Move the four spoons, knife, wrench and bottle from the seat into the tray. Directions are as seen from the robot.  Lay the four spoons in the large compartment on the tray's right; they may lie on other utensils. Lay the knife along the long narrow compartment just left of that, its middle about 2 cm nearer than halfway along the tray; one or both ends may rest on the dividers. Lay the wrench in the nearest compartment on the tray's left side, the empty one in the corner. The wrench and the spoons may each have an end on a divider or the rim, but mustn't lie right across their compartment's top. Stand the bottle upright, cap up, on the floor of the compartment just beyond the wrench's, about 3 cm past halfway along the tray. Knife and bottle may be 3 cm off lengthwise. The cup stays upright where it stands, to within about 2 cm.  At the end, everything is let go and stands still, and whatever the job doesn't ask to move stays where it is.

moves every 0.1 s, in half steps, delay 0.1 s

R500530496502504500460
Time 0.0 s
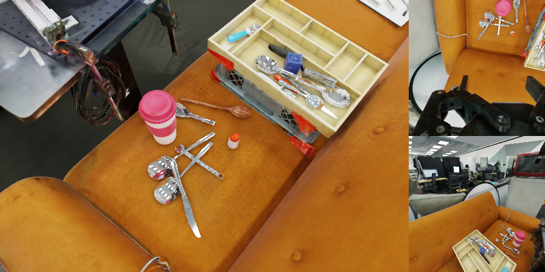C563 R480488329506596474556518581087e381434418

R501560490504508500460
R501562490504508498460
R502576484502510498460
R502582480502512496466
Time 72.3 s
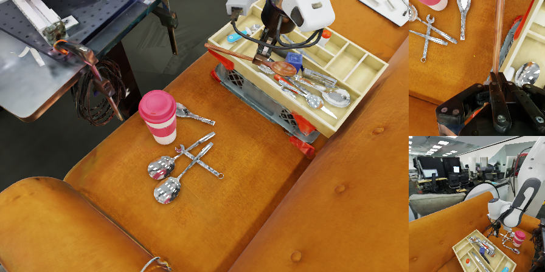C563 R528624363484598506534500594007e475464373

hold
hold
hold
hold
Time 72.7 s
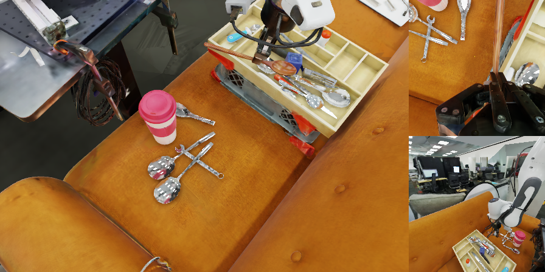C563 R528623363484598506534500594007e475464373

hold
R529504493502506504493
R556506488503512506493
R586510484503518506493
R606518484505522507493
R612530489507522507493
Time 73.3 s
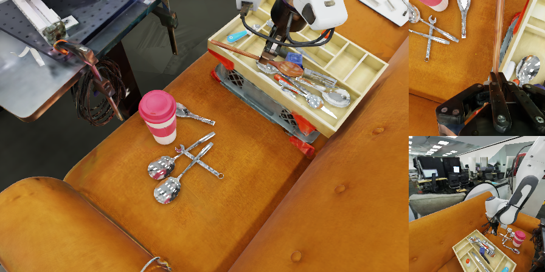C563 R535620360481598506540502592007e476466372

R616542493507524507493
R618550493509524507493
R609552496509522507493
R601564497507516505493
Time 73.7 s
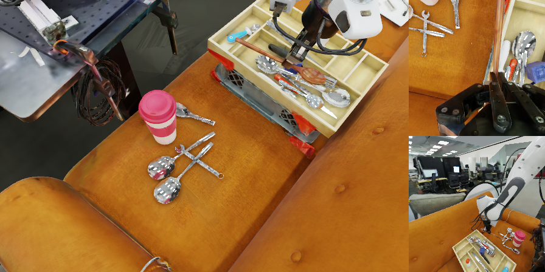C563 R548622357478597510550502587007e480475371

R593576496506512503493
R583590499506508501493
R574600500506506501493
R560602503506504501493
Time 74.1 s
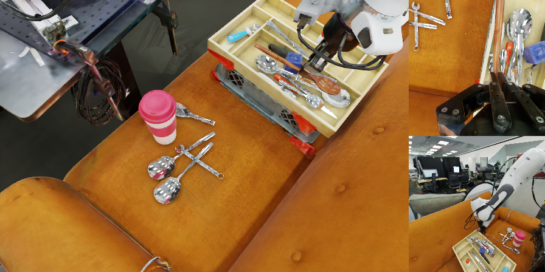C563 R558629356477597512553502585007e485488371

R550598504506504499493
R542584505
R532572506
R525562507
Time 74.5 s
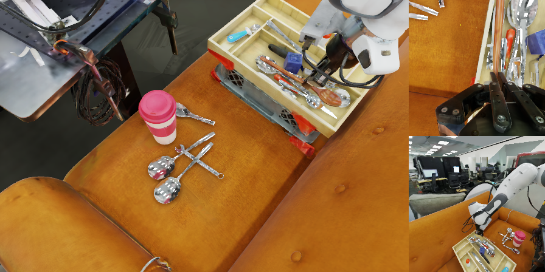C563 R562639355477597512553502584007e487500370

R519554508
R517548510
R513540512
R511540511
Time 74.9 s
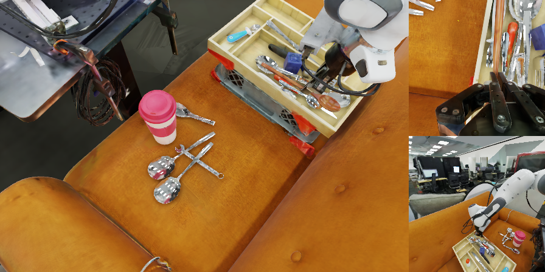C563 R563643355477597512554502584007e487506371

R511540511
R509542511
R509540511
R509534511
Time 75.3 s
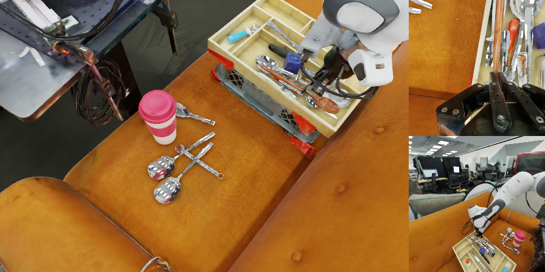C563 R564645355477597513554502584007e487508371

R507530511
R507524511
R507522511
R507522511
